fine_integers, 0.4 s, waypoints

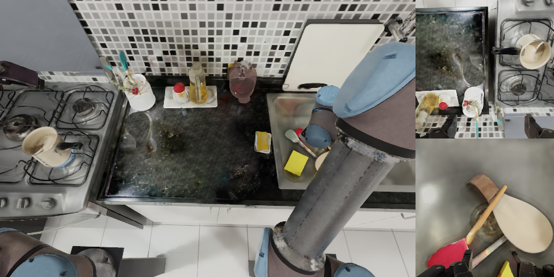R 523 -489 117, 0 -29 -96, -100 -5 1, 50. L 376 385 603, 45 -1 -89, 3 100 1, 88. Camera 64 -28 944, 48 2 -88, 3 -100 -1
52293,-48914,11671,21133,-20026,3047,5047,37588,38511,60287,376,26698,-9,8757

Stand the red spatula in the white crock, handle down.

56277,-52699,9798,14079,-23192,3383,3137,37589,38510,60289,377,26698,-9,8760
